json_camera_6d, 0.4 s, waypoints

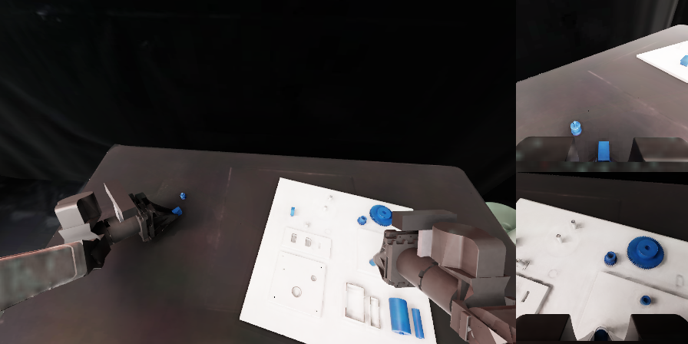R 269 195 485, -6 -11 99, 100 -2 5, 13. L -229 116 590, 70 -31 65, 68 58 -45, 13. Camera 550, 2 -63 -78
{"right": {"position": [0.269, 0.195, 0.485], "rotation": [-0.016, -0.994, -0.109, 0.998, -0.022, 0.053], "gripper": 0.013}, "left": {"position": [-0.229, 0.116, 0.590], "rotation": [0.232, -0.753, -0.616, 0.680, 0.579, -0.450], "gripper": 0.013}}

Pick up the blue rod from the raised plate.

{"right": {"position": [0.265, 0.163, 0.448], "rotation": [-0.135, -0.983, -0.127, 0.978, -0.153, 0.142], "gripper": 0.000}, "left": {"position": [-0.226, 0.091, 0.564], "rotation": [0.257, -0.726, -0.638, 0.696, 0.597, -0.399], "gripper": 0.050}}
